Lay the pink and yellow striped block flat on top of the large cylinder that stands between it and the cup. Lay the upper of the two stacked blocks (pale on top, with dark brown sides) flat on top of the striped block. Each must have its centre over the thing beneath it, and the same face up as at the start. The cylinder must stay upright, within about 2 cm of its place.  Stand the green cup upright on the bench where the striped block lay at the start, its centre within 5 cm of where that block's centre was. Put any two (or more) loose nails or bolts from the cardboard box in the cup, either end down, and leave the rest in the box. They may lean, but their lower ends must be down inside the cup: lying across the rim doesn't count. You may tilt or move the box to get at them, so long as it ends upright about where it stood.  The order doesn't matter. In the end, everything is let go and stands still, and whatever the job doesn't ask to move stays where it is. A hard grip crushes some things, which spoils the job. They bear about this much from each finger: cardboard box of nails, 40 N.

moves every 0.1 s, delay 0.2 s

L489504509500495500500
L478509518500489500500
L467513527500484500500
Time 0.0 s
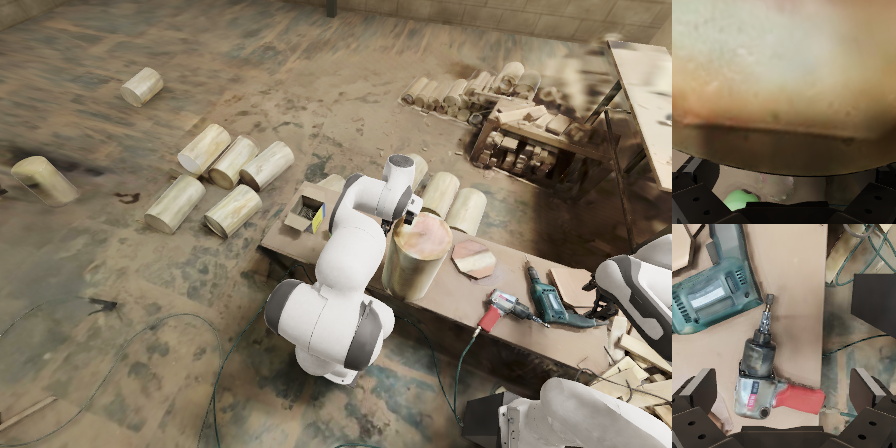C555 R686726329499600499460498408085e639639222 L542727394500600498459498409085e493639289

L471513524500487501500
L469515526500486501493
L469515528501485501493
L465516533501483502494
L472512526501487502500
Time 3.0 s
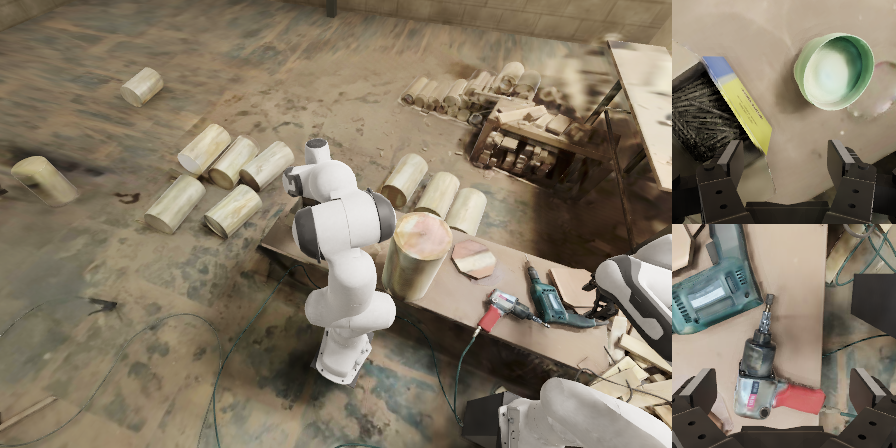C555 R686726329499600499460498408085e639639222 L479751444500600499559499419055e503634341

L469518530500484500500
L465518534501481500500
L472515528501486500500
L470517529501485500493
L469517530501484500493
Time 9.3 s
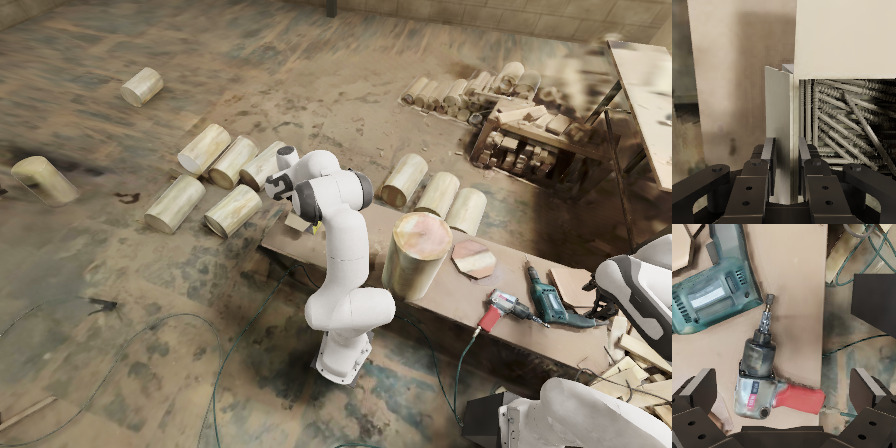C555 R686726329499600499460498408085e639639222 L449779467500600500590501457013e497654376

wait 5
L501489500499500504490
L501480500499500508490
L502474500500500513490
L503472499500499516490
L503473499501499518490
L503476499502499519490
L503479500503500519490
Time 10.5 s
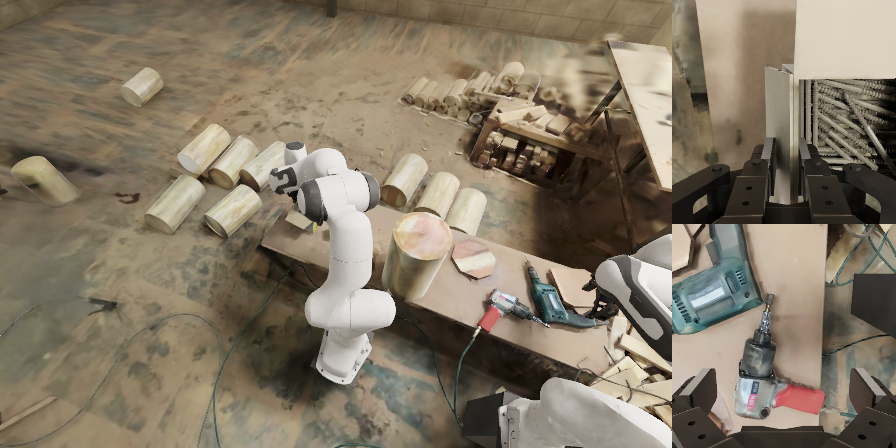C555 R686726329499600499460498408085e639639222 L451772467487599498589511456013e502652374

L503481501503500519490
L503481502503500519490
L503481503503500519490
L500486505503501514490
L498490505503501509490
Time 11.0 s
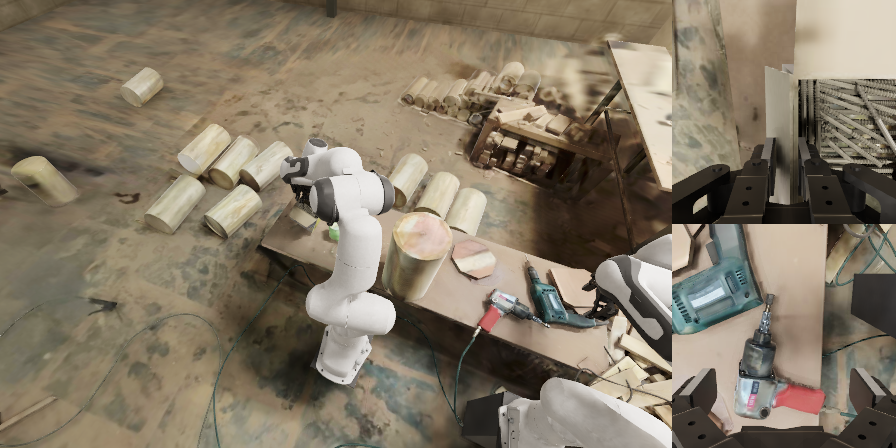C555 R686726329499600499460498408085e639639222 L455765466465593497585531457013e509648371

L494493505503501505490
L490494505503501503490
L490494505503501503490
L491494506503501503490
L494495506503501502490
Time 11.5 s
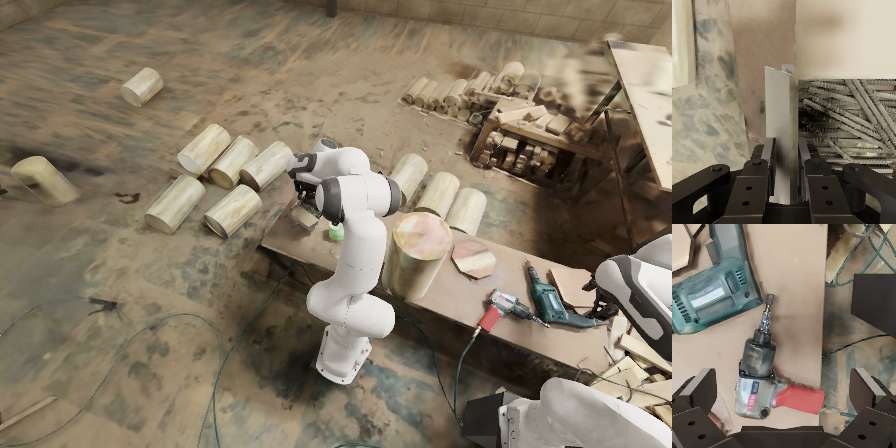C555 R686726329499600499460498408085e639639222 L456764466459591498583536457013e512648370

L498497505
L501499503
hold
hold
hold
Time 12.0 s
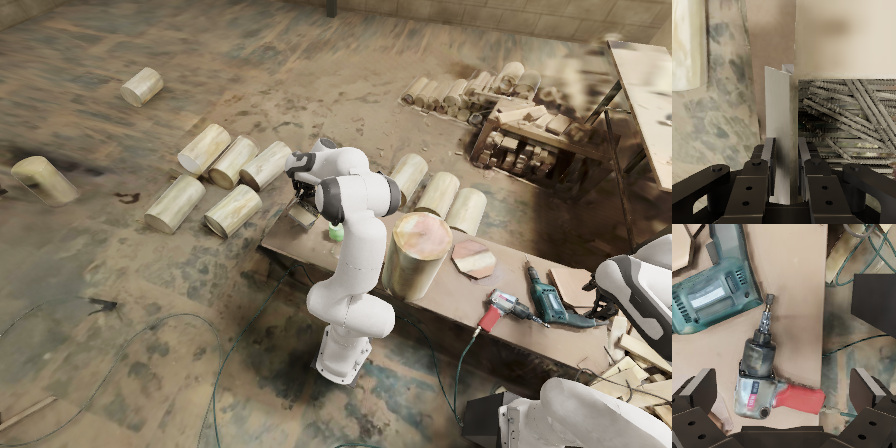C555 R686726329499600499460498408085e639639222 L454763467458591500582538457013e512648369

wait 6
L496505500500500494490
L492511500500500488490
L489517501500501481490
L488521502500501478490
L488522504500501477490
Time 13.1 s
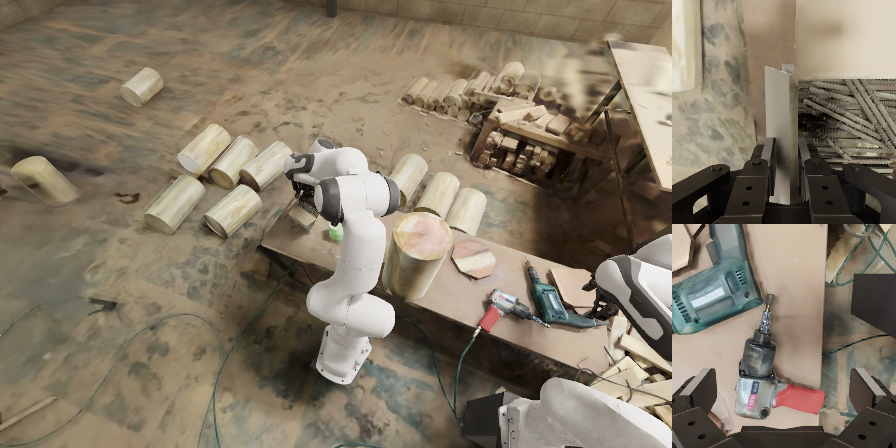C555 R686726329499600499460498408085e639639222 L453765466464593500585533458013e510648370

L491523507500501477490
L495526510500502477490
L499529510499502476490
L503524510498502482490
L505517510498501487490
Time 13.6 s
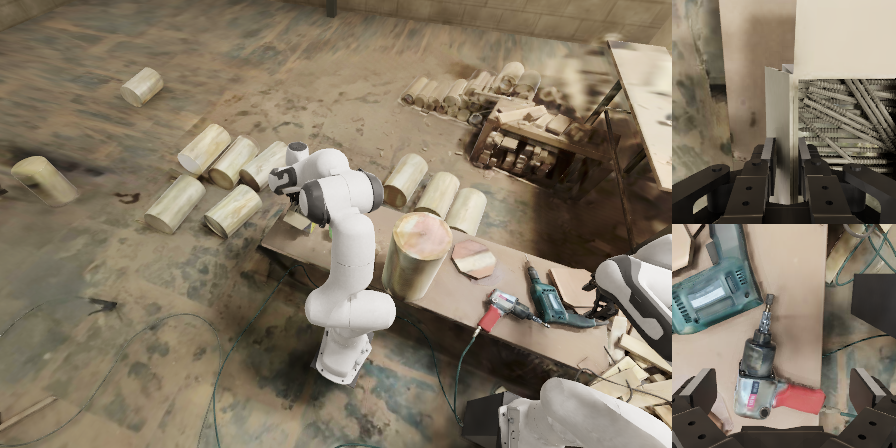C555 R686726329499600499460498408085e639639222 L448772465489599502590511458013e501650372

L508511510498501492490
L511507510499501493490
L512507508499501493490
L510510507499501493490
L506511505499500495490
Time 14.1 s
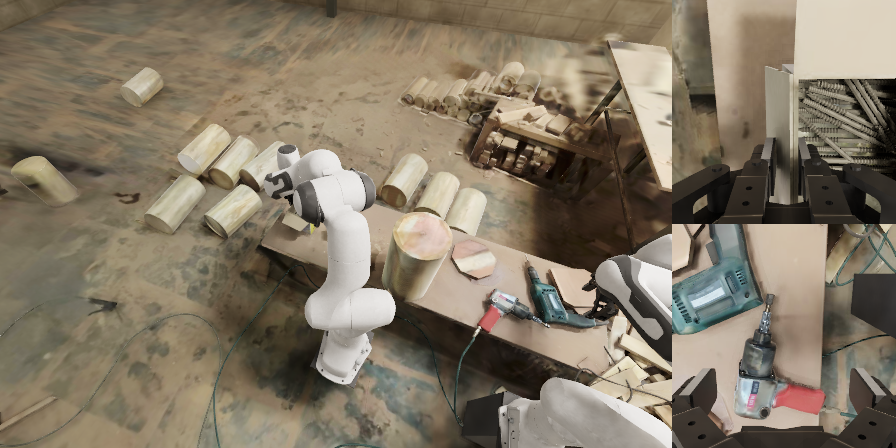C555 R686726329499600499460498408085e639639222 L447775466495600501590505457013e497652375

L503512503498500496490
L502510502499500496490
L503508503499500496490
L503506503499500496529
L503505503499500497529
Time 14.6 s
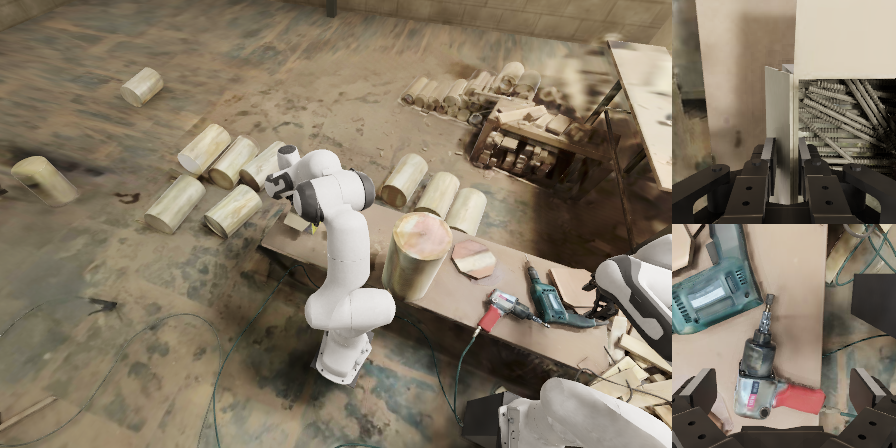C555 R686726329499600499460498408085e639639222 L448777466497600501590503457012e497653376

L504504503499500497529
L504506501499500496520
L504509498499500497510
L502510498
L500509498
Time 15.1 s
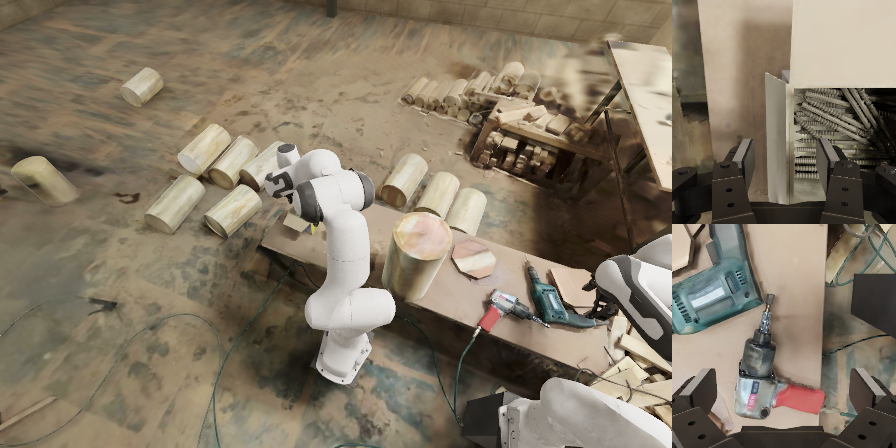C555 R686726329499600499460498408085e639639222 L449776468499600501590501457042e497654376

L501506499
L500503501
hold
L499498502
L499498501
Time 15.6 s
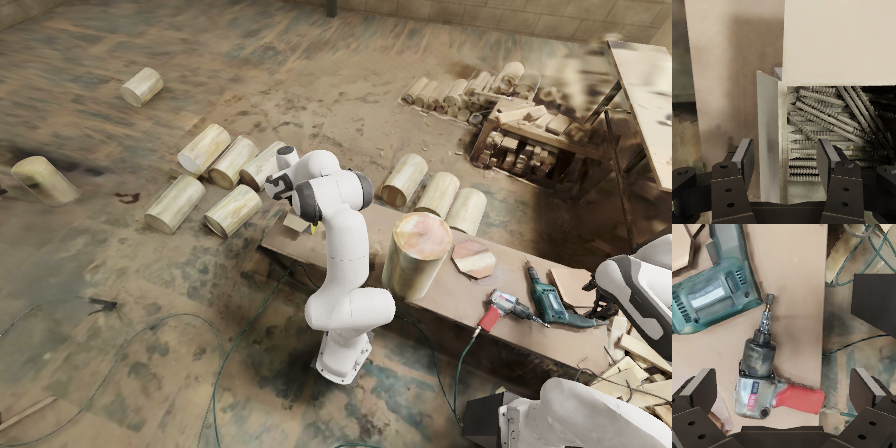C555 R686726329499600499460498408085e639639222 L449778467500600500590500457041e496655377

hold
L500481499
L501464499500498500500
L507461495498491499500
L513464490496484498500
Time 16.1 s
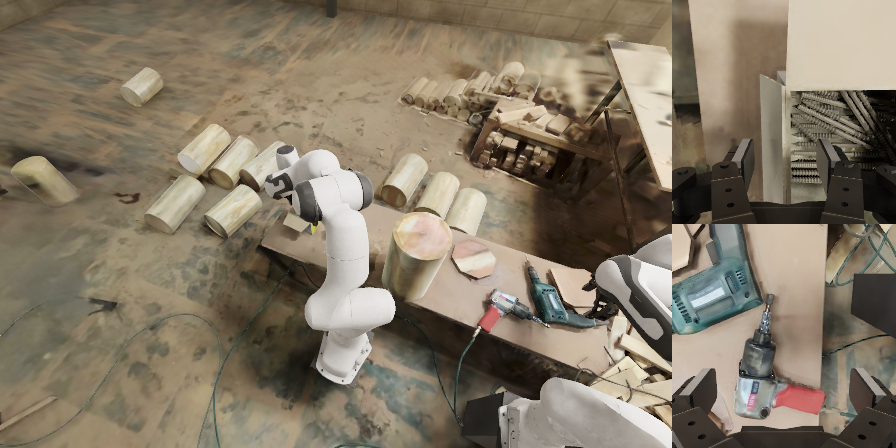C555 R686726329499600499460498408085e639639222 L449776468500600501590500457041e496654376

L517475485495478498500
L520486483494475499500
L521493482494474499500
L522495481494473498500
L523495480494473498500
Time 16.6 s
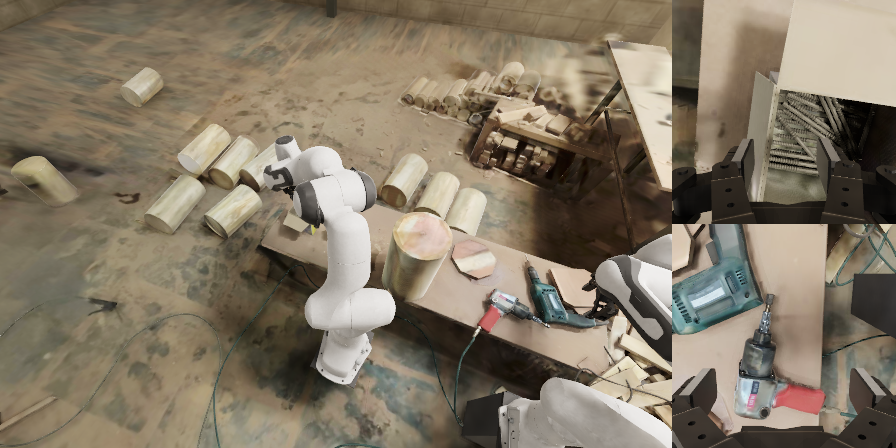C555 R686726329499600499460498408085e639639222 L454767467504600497598496479041e498651373

L522494479494473497500
L516493481496480498500
L515493482496481498500
L514493482496482499500
L515494483496482499500
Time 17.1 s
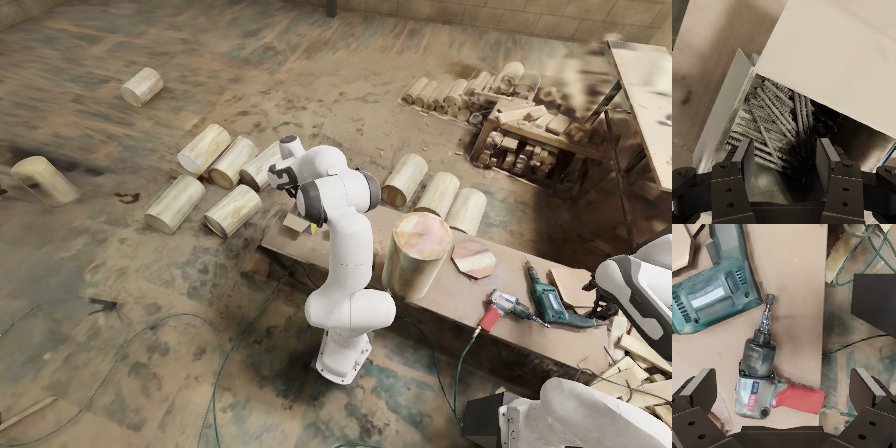C555 R686726329499600499460498408085e639639222 L460767464508599494600492506041e500650372

L513494485497486499500
L512494485497488499500
L511494485497487499500
L512494484497486499500
L513494484497486498500
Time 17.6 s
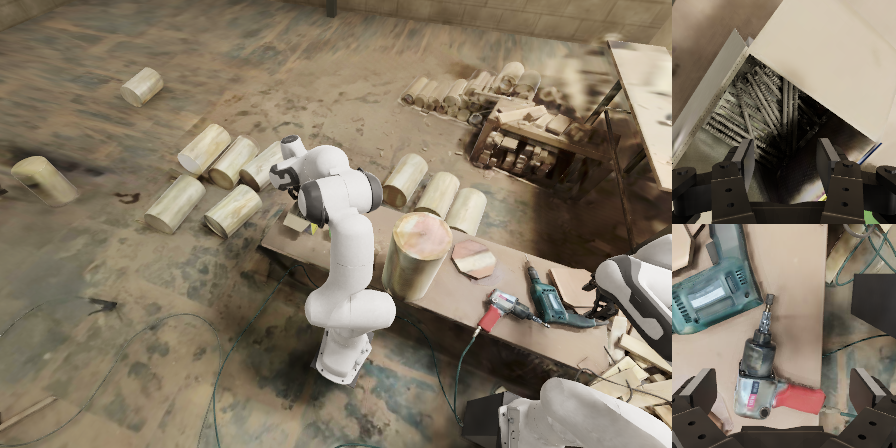C555 R686726329499600499460498408085e639639222 L463767463510599492597491522041e501649371

L511495485497488499500
L508495486498492499500
L506495487498495500500
L505496488499496500500
L504496488499496500500
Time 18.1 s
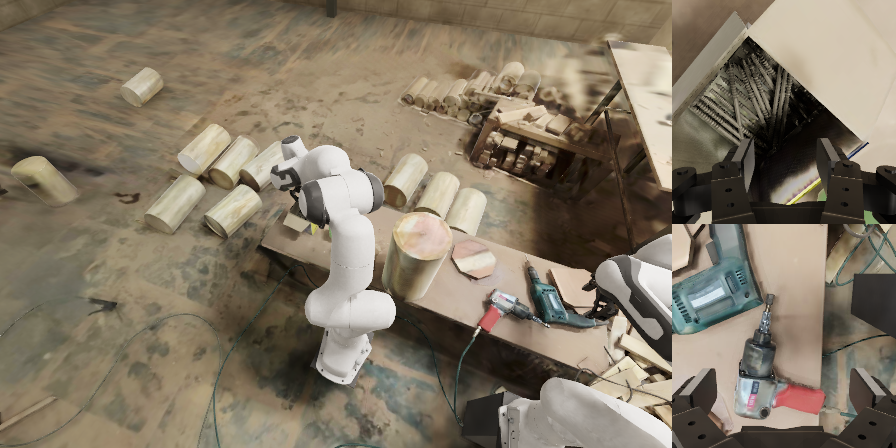C555 R686726329499600499460498408085e639639222 L465766461513599492594491531041e502648370

L504496489499497500500
L504496491
L503496494
L502498496
hold
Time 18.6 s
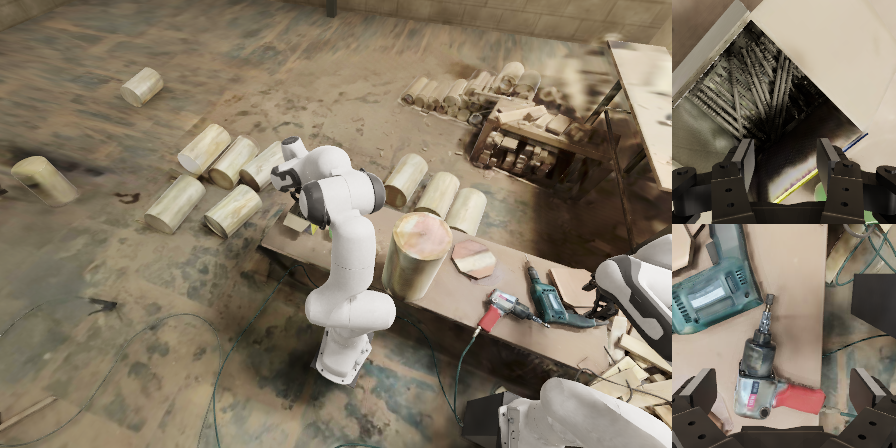C555 R686726329499600499460498408085e639639222 L467765459513599491594491534041e502647368

hold
L498501501
L498501502
L498501502
L498501502
L498501502
L498501502
L498501502
L498501502
L498501502
L498501502
L498501502
L498501502
L498501502
L498501501
L499501501
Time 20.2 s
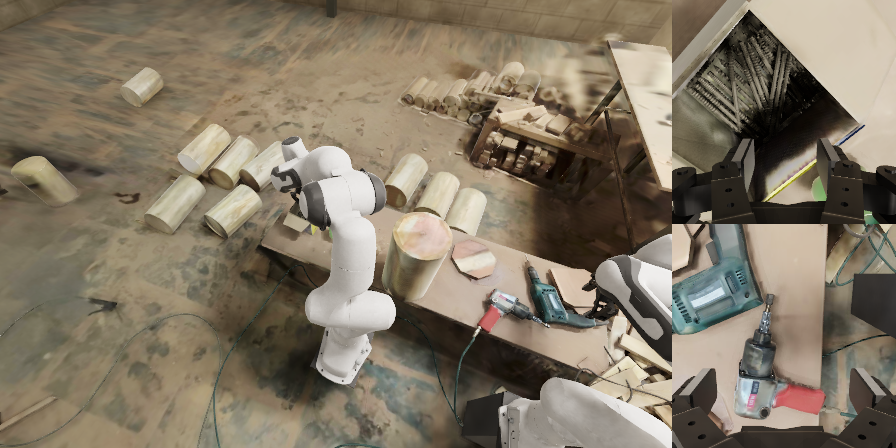C555 R686726329499600499460499408085e639639222 L467765458513599492593490534041e503646367

hold
hold
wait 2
L498515498500499498506
L497529496501499496506
L497531496501499496500
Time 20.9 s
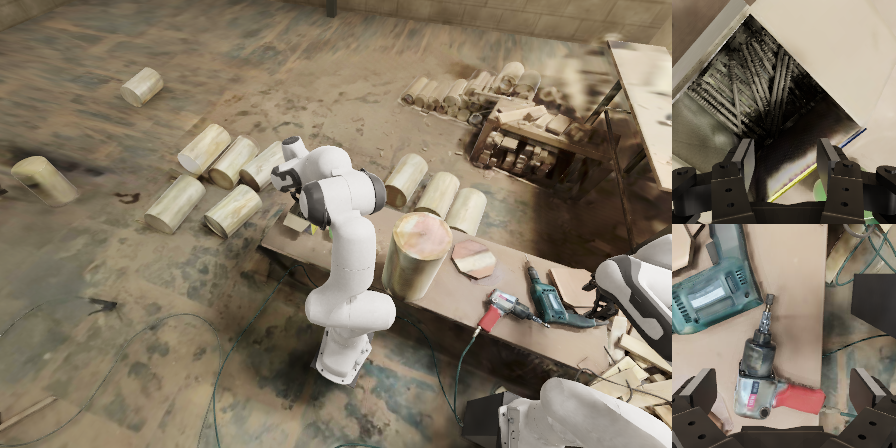C555 R686726329499600499460499408085e639639222 L466765458513599491594491534043e503647369

L500540498502499496500
L503544500503499496500
L506537502503499497500
L506536502503499497500
L506532502503500498500
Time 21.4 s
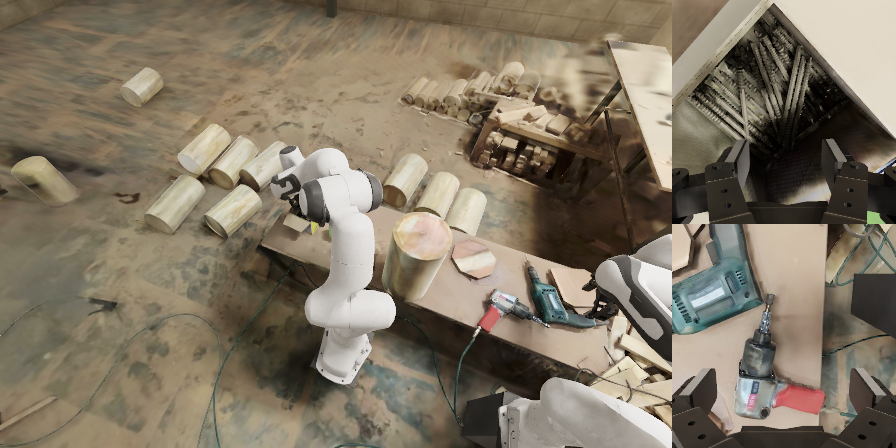C555 R686726329499600499460499408085e639639222 L464778457515598490593490535047e502651374

L506529503503500498500
L505525503503499498500
L505521503503499498500
L504517504503499497500
L504514504504499497500
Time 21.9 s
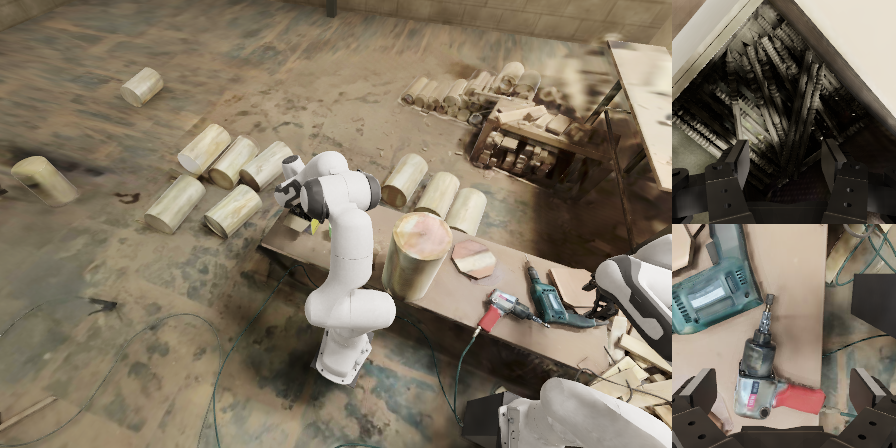C555 R686726329499600499460499408085e639639222 L465789456514598489593490535047e501656379

L504509505504499498500
L504508505503499498500
L504509504503499498500
L504511504503499498500
L504512504503499498500
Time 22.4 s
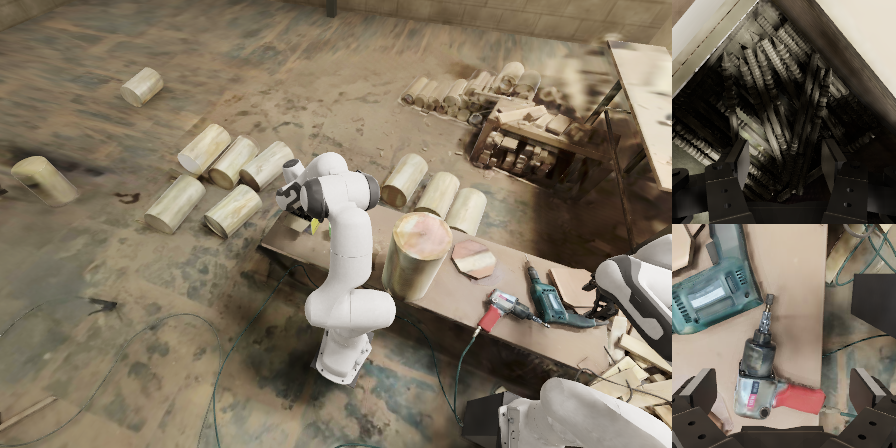C555 R686726329499600499460499408085e639639222 L465792456515598490593490535047e501657380

L504512504503499498500
L504512504503499498500
L504512504503499498500
L504512504503499498500
L504512504503499498500
L504512504503499498500
L504512504503499498500
L504512504503499498500
L504504504503501499500
L504495504502503499500
L503495504502502499500
L504495503
L504496502
L504497500
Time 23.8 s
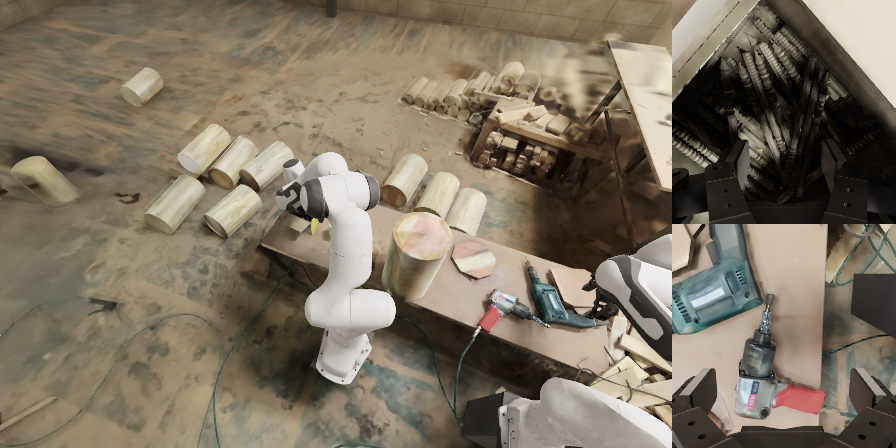C555 R686726329499600499460499408085e639639222 L465792457515598491593489534047e501657380

L504500500
L504503500
L504506500
L504509500
L504511500
L503513501
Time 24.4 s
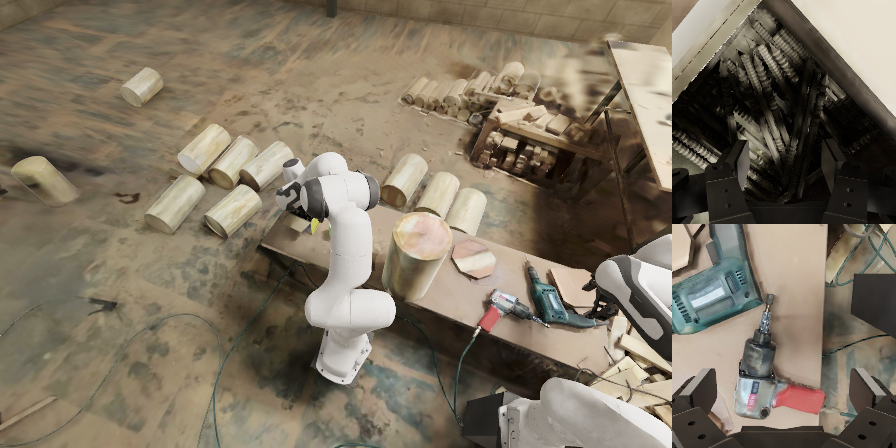C555 R686726329499600499460499408085e639639222 L465792457515598490594489533047e501658380

L503510502
L503509502
L502509502
L502509502
L502509502
L503509502
L503509503
L503508503
L504507503
L504506503
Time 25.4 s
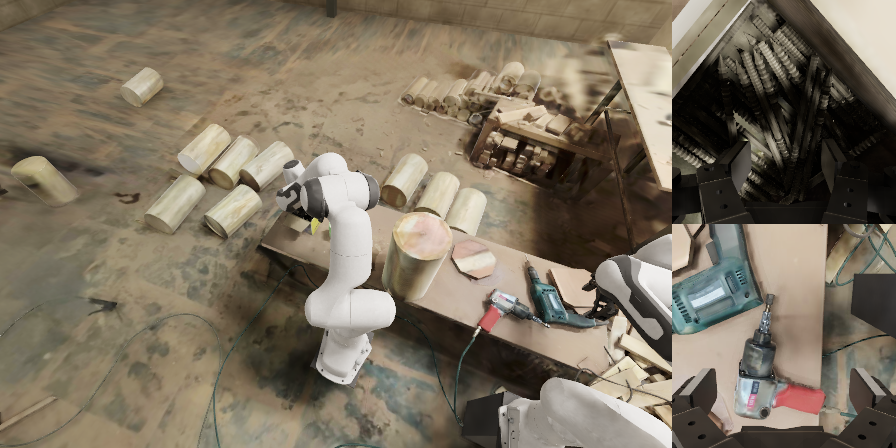C555 R686726329499600499460499408085e639639222 L465794456514598490594490533047e501658381

L504505503
L502503501
L502503501
L502503501
L502503501
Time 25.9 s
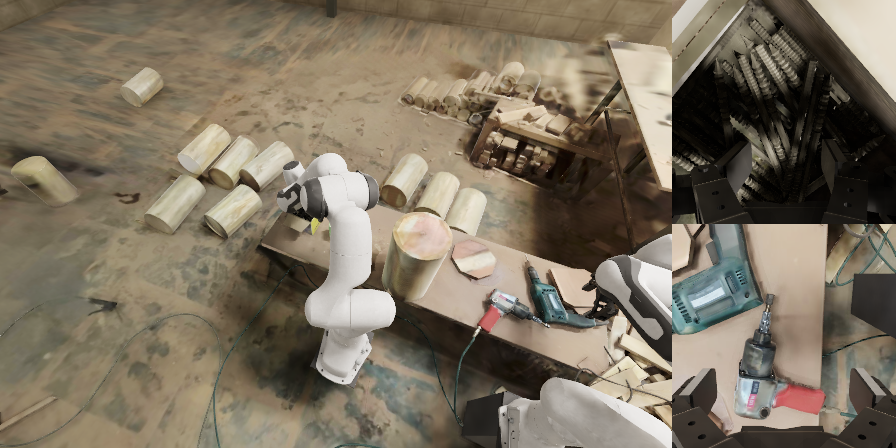C555 R686726329499600499460499408085e639639222 L465794457515598491594489533048e501659381

L502503501
L502503501501501500490
L502502501501501500490
L501502502502501502488
L499502501503500504500
L498502502504500505493
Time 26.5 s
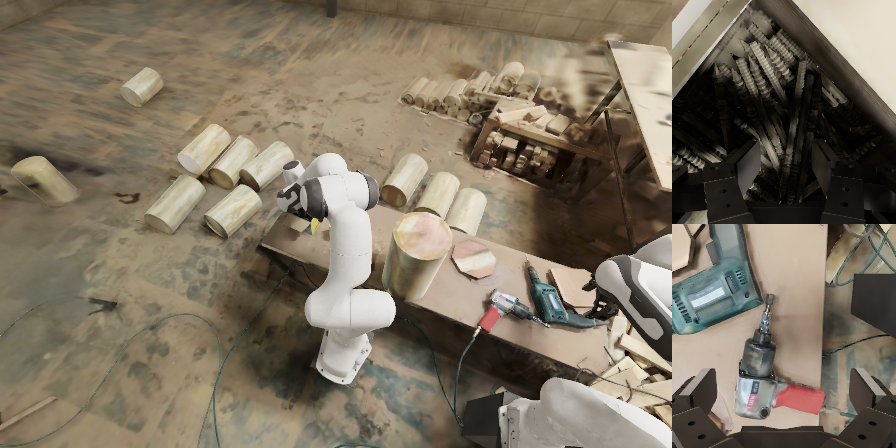C555 R686726329499600499460499408085e639639222 L465794458515598492594488532037e501659381

L497502502505500507500
L496501503506500508493
L496500503506500508500
L496498501505500508493
L497497500505500507500
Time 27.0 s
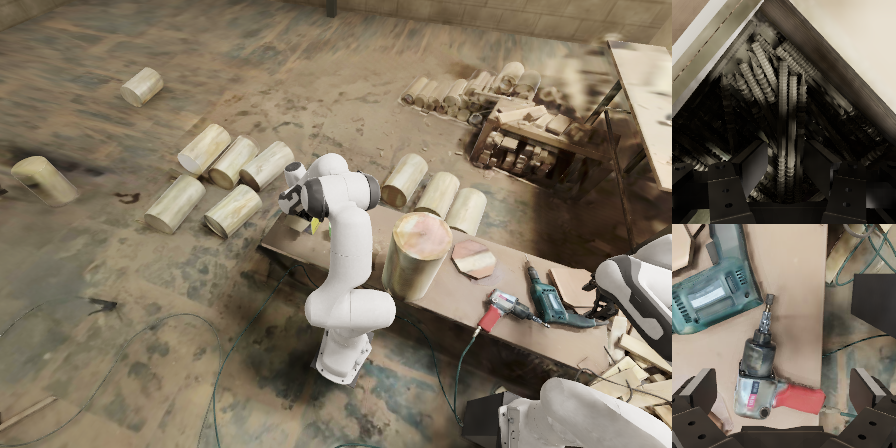C555 R686726329499600499460499408085e639639222 L463795459509600498595492531026e502658381

L498496499503500506500
L499496497501499504500
L499495496
L499494496
L499494496500499502478
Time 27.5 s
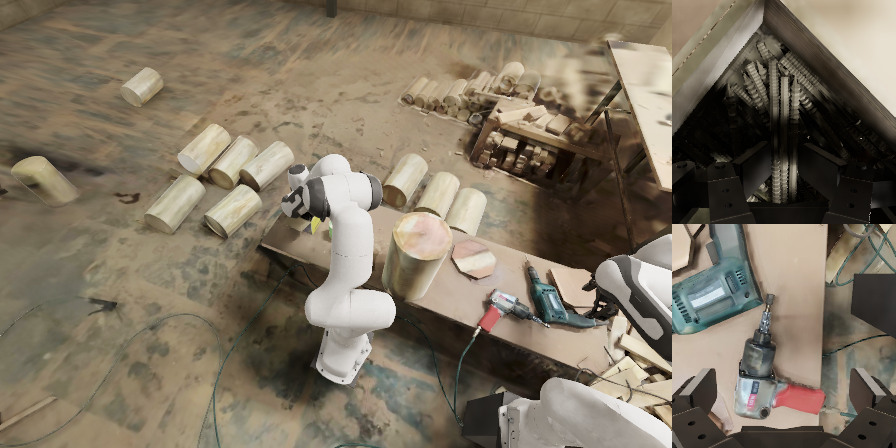C555 R686726329499600499460499408085e639639222 L463796460505600502595495531022e503658381

L499494496500499502478
L500495496500499502479
L500495495499499502490
L502495495
L502495495
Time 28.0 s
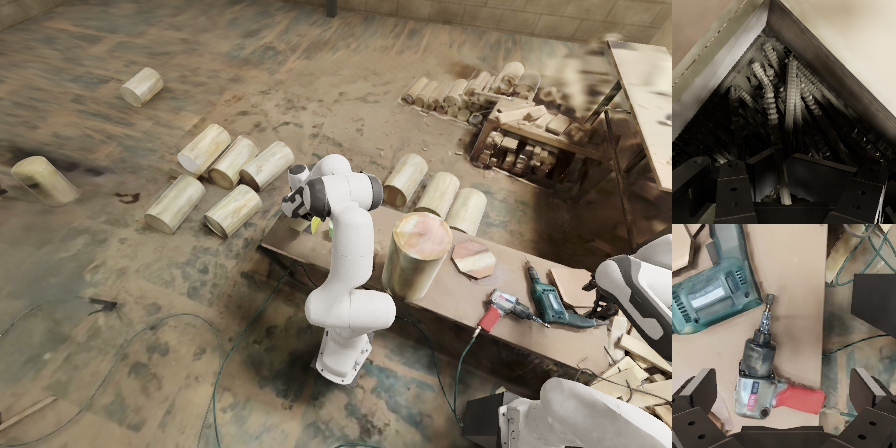C555 R686726329499600499460499408085e639639222 L462795461503600502595496531000e503658381

L501496496
L500496496
L499497497
L500498498
hold
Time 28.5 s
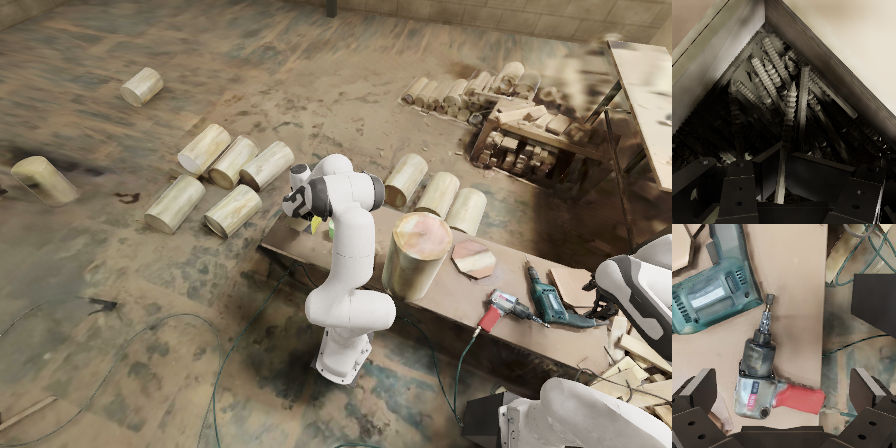C555 R686726329499600499460499408085e639639222 L463794460502600502595497531000e504657380

L500484501
L500470501
L500456501
L502447499
L503438497
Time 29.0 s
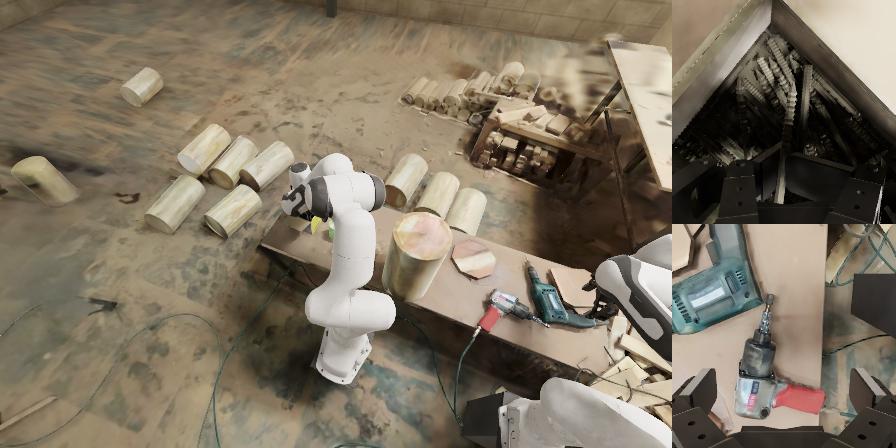C555 R686726329499600499460498408085e639639222 L462789460501600502595498531000e505654377

L504433496
L509435489500504498500
L513439482501509498500
L521456471502516498500
L526472462503521499500
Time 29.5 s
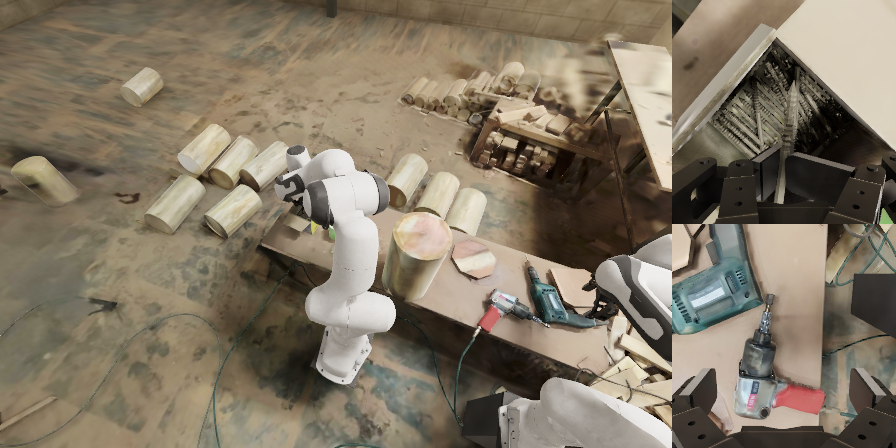C555 R686726329499600499460498408085e639639222 L462766460501600503596498528000e505644365

L529483456503525499500
L529488455504527499500
L528489457506528499500
L527488459507529500500
L519489472507521500500
